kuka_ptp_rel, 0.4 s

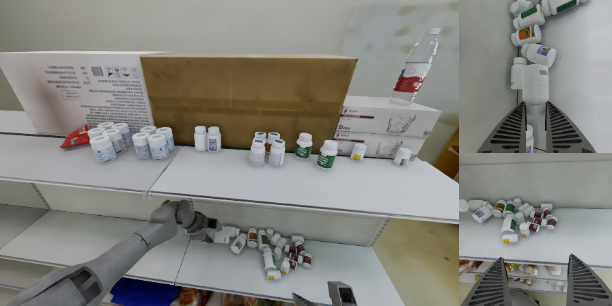R joints -100 0 6 -135 2 -44 5, 351 -258 130, 67 1 -74, -1 -100 -2, 119. L joints 25 26 41 -74 40 12 -52, 614 106 85, 36 -28 -89, -91 11 -40, 37. Base. Camera 59 24 855, 86 0 -50, 0 -100 0

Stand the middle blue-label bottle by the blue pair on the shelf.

L: PTP_REL {A1 19.66, A2 18.71, A3 -11.99, A4 -24.95, A5 -9.51, A6 -16.51, A7 9.65}
L: GRIP(0.0)
